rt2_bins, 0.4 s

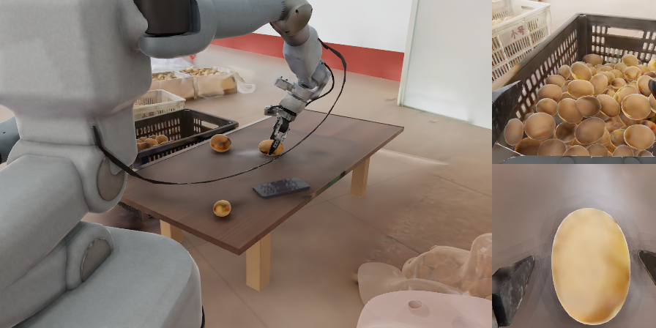R 562 -316 20, -10 42 -90, 98 21 -1, 88. L 538 225 113, 95 -12 -28, -13 -99 -3, 101. Camera -730 -544 514, 90 22 -39, 23 -97 0

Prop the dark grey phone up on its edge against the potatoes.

0 128 128 128 128 127 130 134 128 128 128 128 128 128 0
